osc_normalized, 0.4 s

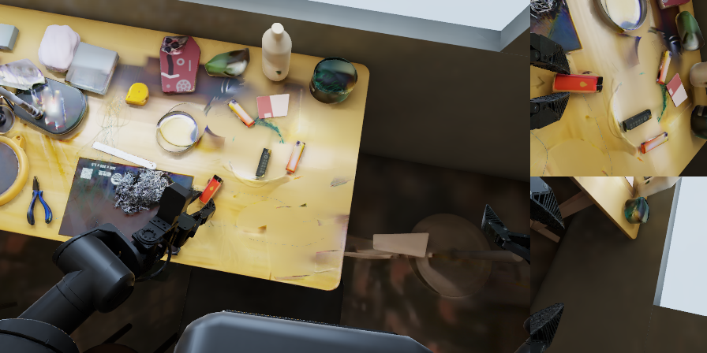R 375 -438 164, 74 32 -59, 40 -92 1, 95. L 274 200 22, 57 -23 -79, -38 -93 0, 26. Camera 179 31 928, 19 3 -98, 17 -98 0

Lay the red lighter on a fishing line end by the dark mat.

[0.000, 0.000, 0.000, 0.000, 0.000, 0.000, -1.00, 0.003, -0.002, -0.017, -0.002, 0.012, 0.002, 0.21]
